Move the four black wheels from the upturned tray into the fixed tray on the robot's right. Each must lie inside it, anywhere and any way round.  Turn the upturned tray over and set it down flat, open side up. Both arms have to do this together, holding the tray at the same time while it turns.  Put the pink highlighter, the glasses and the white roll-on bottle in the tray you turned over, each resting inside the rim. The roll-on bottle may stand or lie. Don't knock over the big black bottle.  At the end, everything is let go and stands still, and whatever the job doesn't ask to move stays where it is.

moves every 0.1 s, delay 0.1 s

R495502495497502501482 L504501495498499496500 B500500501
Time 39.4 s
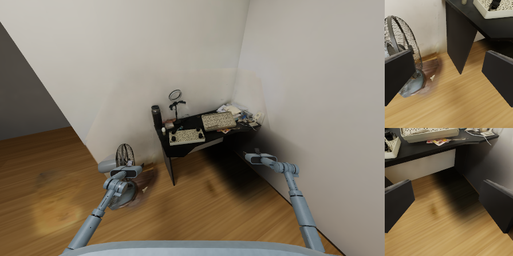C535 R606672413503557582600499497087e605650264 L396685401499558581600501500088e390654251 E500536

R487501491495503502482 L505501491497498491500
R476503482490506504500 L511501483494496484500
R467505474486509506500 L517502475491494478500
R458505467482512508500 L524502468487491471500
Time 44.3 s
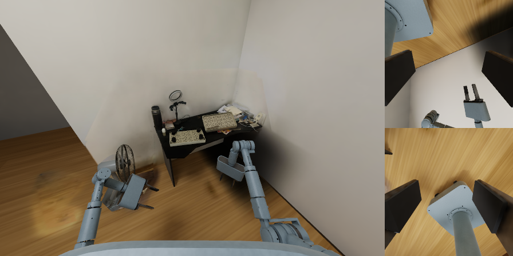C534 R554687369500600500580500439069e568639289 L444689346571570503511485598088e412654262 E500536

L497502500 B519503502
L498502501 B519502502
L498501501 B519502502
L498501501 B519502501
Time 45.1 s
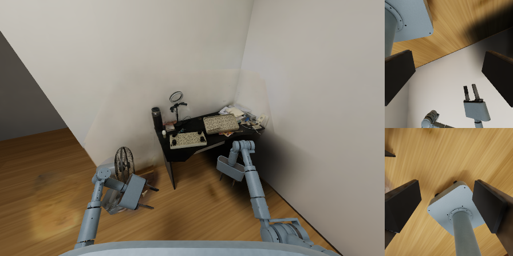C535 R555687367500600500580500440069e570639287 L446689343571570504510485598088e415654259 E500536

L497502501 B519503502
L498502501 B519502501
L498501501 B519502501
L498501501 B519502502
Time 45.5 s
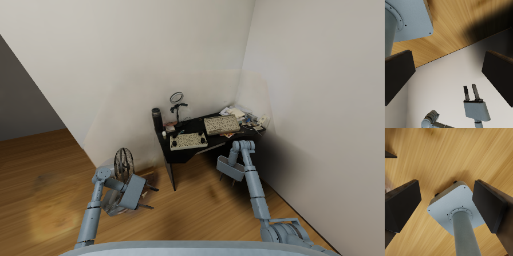C535 R552689369500600500581500441069e568642290 L443692345571570504509485598088e412657260 E500536

L498502500 B519503502
L498501500 B519503502
L497501501 B519503502
L498502501 B519503502
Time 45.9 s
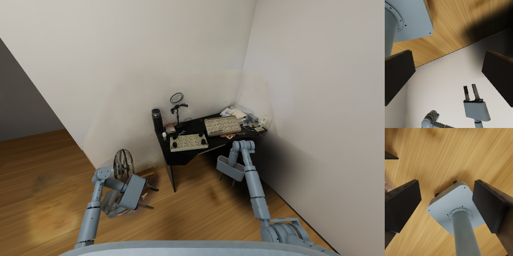C535 R556687364500600500580500441069e571640284 L447689340571570504510485598088e416654256 E500536

L498502501 B519502501
L497501501 B519502501
L497501501 B519502502
L498502501 B519503502
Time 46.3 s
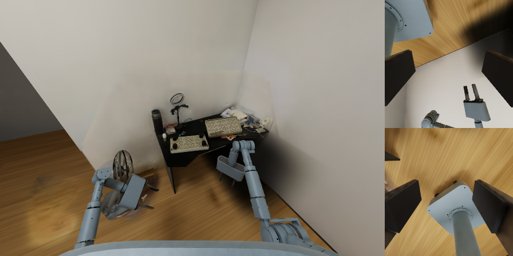C535 R554688363500600500580500440069e569641283 L445691339571570504510485598088e414656255 E500536

L498502500 B519503502
L498501500 B519503501
L498501501 B519503501
L497502501 B519502502
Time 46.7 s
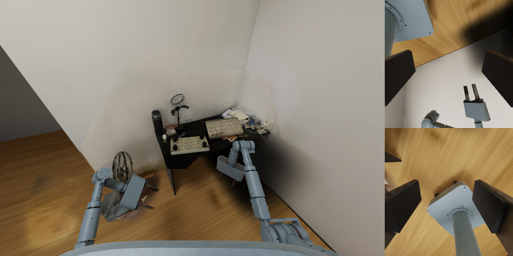C535 R554687365500600500580500440069e569639286 L445689341571570504510485598088e413654258 E500536

L497502501 B519502502
L498501500 B519502502
L498501501 B519503502
B519503502
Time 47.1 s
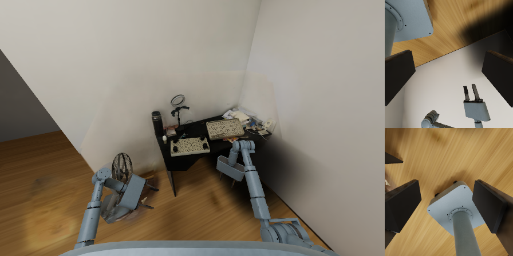C535 R551687366500600500581500441069e567639286 L442689341571570504509485598088e411654256 E500536

B519503502
B520503501
B520503501
B520503502
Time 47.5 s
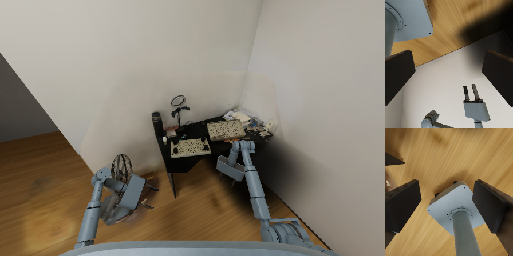C535 R554688363500600500581500441069e570641283 L445691337571571505508485598088e415656253 E500536

B519502502
B519502502
B519502502
B519503502
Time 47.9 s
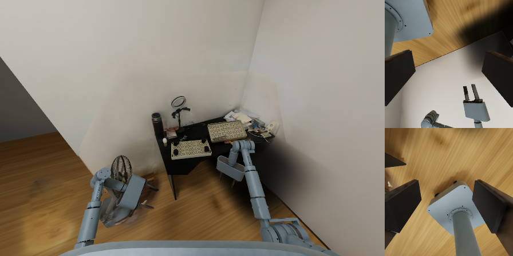C535 R553688366500600500580500440069e568641286 L444690342571571504510485598088e413655257 E500536

B519503501
B519503501
B519502502
B519502502
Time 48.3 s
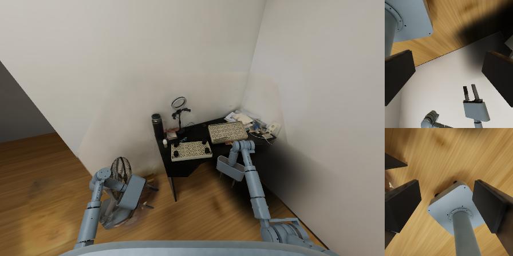C534 R551686367500600500580500440069e567638287 L442688343571571504510485598088e411653259 E500536

B519502502
B519503502
B519503501
B519503501
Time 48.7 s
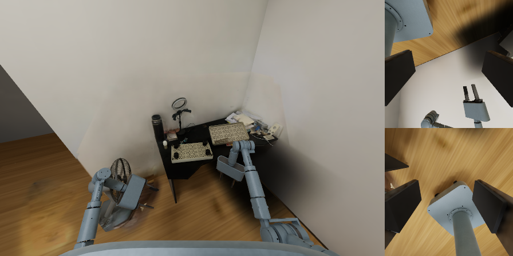C535 R556686367500600500581500441069e572639287 L447689342571571505509485598088e416653257 E500536

B519503502
B519503502
B519502502
B519502502
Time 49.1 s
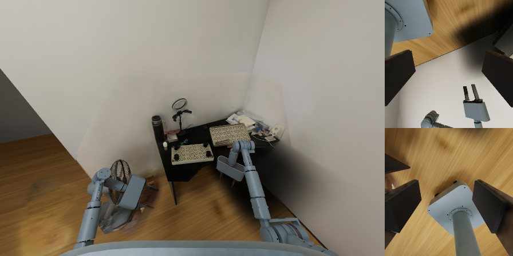C535 R556682364500600500580500440069e572635284 L447685340571571504509485598088e416649256 E500536

B519502502
B519503501
B519503501
B519503502
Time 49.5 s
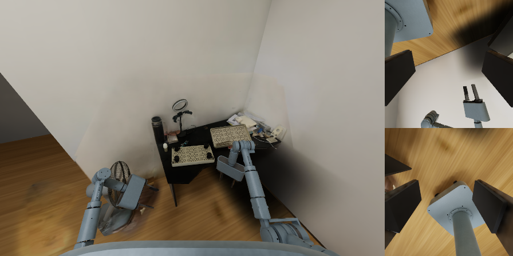C535 R555686366500600500580500441069e571639286 L446688342571571504509485598088e416653257 E500536

B519503502
B519502502
B519502502
B519502502
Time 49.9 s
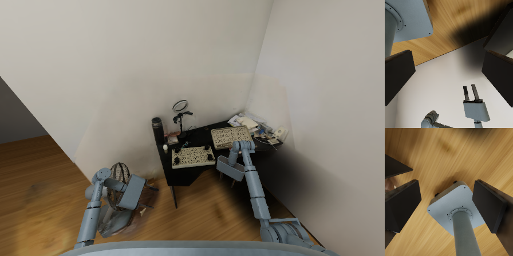C534 R552682365500600500581500441069e568635286 L443685341571571505509485598088e413649256 E500536

B519503501
B519503501
B519503502
B519503502
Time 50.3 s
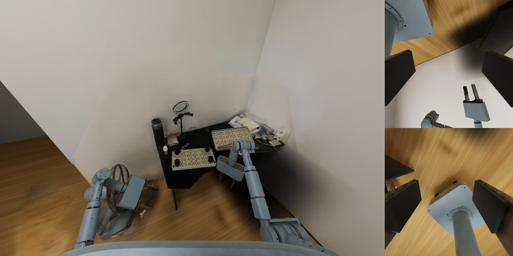C535 R555689360500600500580500440069e570641280 L446691337571571504510485598088e414656253 E500536

B519502502
B519502502
B519502502
B519503501
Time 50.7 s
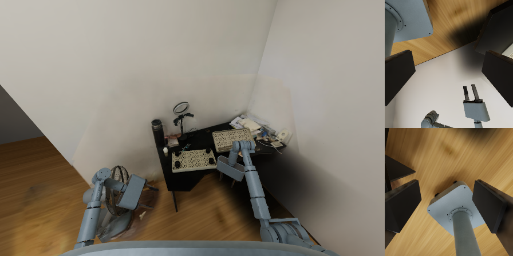C535 R554691365500600500580500440069e569644285 L445694341571571504510485598088e413658257 E500536

B519503501
B519503502
B519503502
B519502502
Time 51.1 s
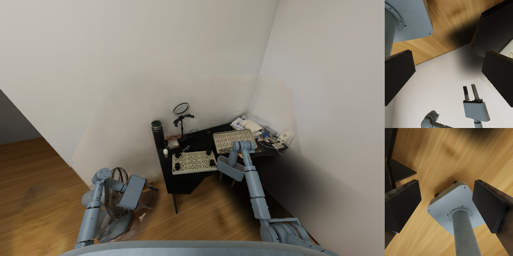C536 R555690363500600500580500440069e570643284 L445692340571571504510485598088e414657256 E500536

B519502502
B519502502
B519503502
B519503501
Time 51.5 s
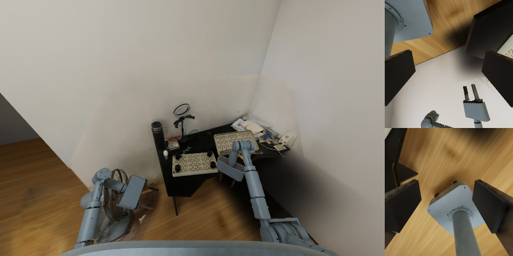C535 R555687365500600500580500441069e570640286 L445690341571571504509485598088e415655257 E500536

B519503501
B519503501
B519502502
B519502502
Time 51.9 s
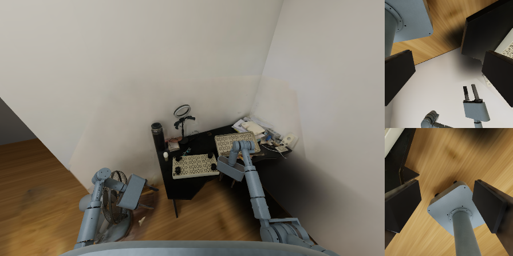C535 R553687366500600500580500440069e568639286 L444689343571571504510485598088e413654258 E500536

B519502502
B519503502
B519503502
B519503502
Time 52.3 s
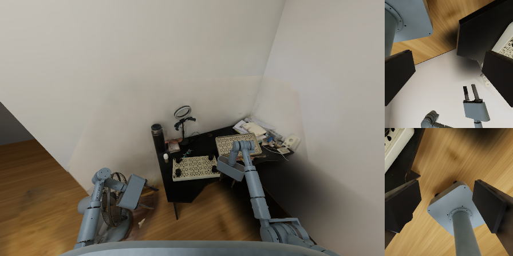C534 R552685365500600500580500440069e567637285 L443687342571571504510485598088e411652258 E500536

B519503501
B519502501
B519502502
B519502502
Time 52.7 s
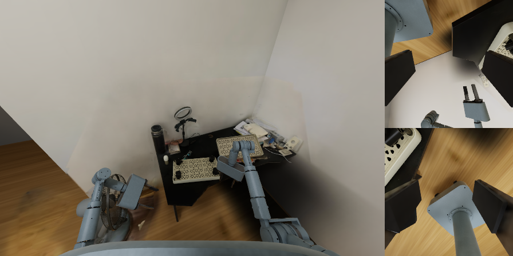C534 R552685366500600500580500440069e567637286 L443687342571571504510485598088e411652258 E500536

B519503502
B519503502
B519503502
B519502501
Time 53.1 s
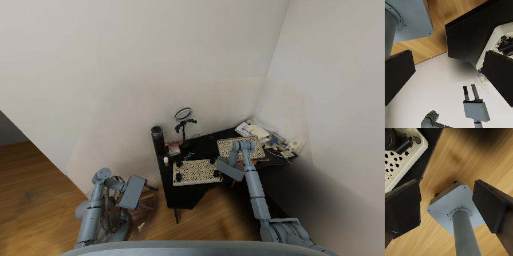C535 R551688366500600500580500440069e567641286 L442691342571571504510485598088e411655258 E500536

B520502501
B520502502
B519503502
B519503502
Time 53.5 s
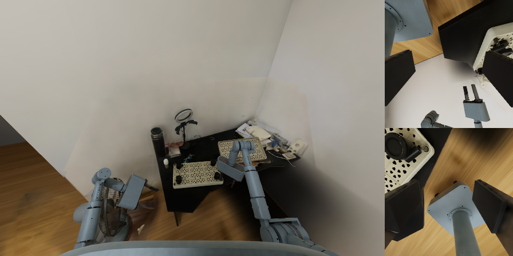C535 R554685362500600500581500442069e571638283 L446688337571571505508485598088e416653252 E500536

B519503501
B519503501
B519502502
B519502502
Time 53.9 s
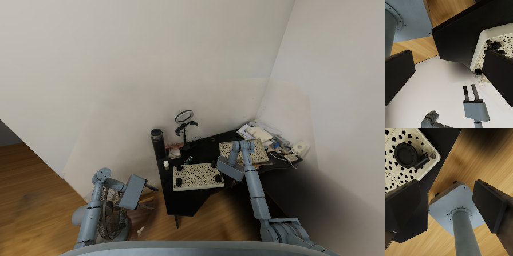C535 R551687364500600500580500440069e566640285 L442690341571571504510485598088e411654256 E500536

B519502502
B519503502
B519503502
B519503501
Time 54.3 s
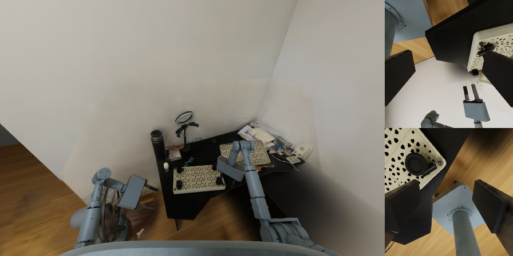C535 R557689365500600500580500440069e572642285 L447692341571571504510485598088e416657257 E500536

B519502501
B519502502
B519502502
B519503502
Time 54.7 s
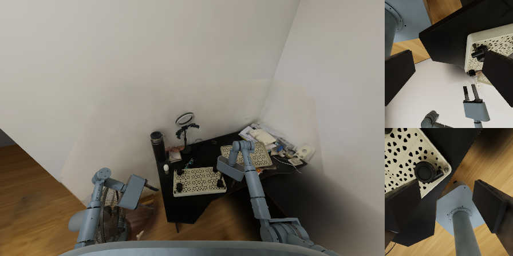C535 R555689364500600500580500440069e570642284 L446692341571571504510485598088e415656256 E500536

B519503502
B519503501
B519503501
B519502502
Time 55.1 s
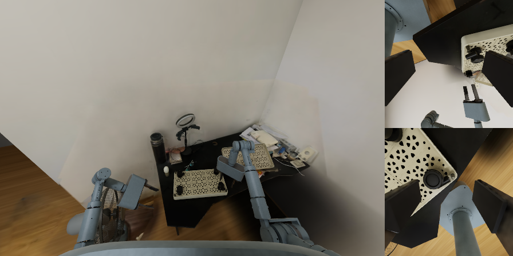C535 R555687363500600500580500440069e570640283 L446690339571571504509485598088e415655255 E500536

B519502502
B519502502
B520503502
B520503501
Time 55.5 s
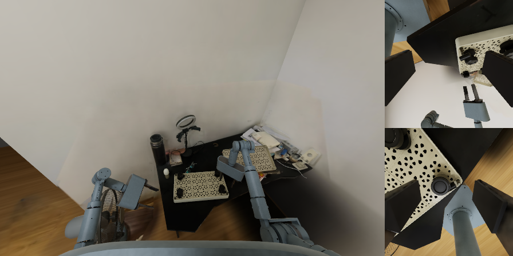C535 R553688364500600500580500440069e568641285 L444691341571571504510485598088e413656257 E500536

B520503501
B519502502
B519502502
B519502502
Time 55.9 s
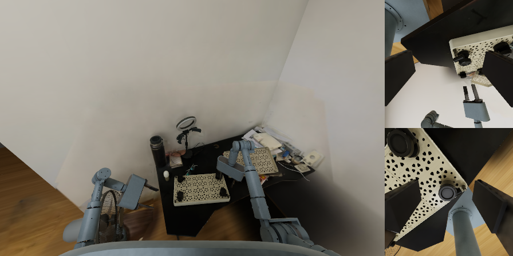C535 R554690365500600500580500440069e569643285 L444693341571571504510485598088e413657257 E500536

B519503502
B519503502
B519503502
B519503501
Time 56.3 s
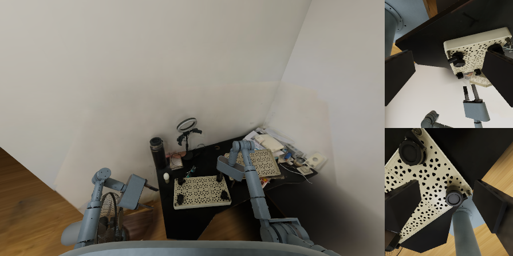C535 R552687364500600500580500441069e568639284 L443689339571571504509485598088e413654255 E500536

B519502501
B519502501
B519502502
B519503502
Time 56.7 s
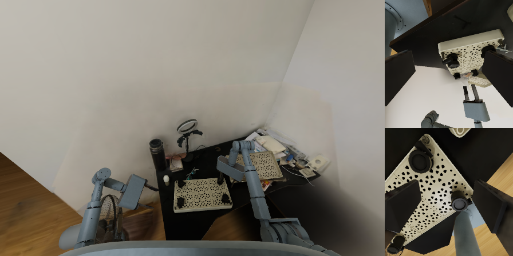C535 R550685368500600500581500441069e566638288 L441688343571571505509485598088e410653258 E500536

B519503502
B514502501
B509502501
hold
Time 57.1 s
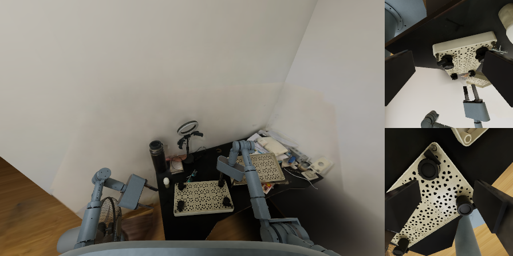C535 R554687364500600500580500440069e569640284 L444690340571571504509485598088e414654255 E500536

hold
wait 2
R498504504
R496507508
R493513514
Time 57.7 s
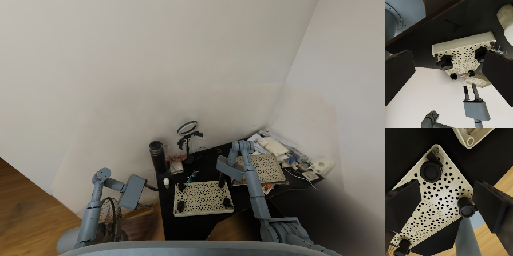C535 R553688364500600500580500440069e569639284 L444690339571571504509485598088e414654255 E500536

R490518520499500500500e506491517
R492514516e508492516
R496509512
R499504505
